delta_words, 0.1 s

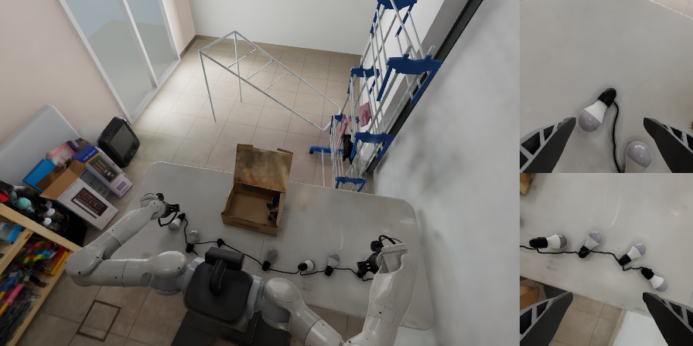R 445 1042 267, 3 98 21, 99 -6 14, 78. L -484 1213 599, 1 92 40, 98 -9 18, 77. Camera 1412, 0 82 58, 100 0 0

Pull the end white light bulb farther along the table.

R right 0 tipaway 0 open 1 L left 12 down 18 away 23 tipaway 3 cw 5 tipleft 2 open 1
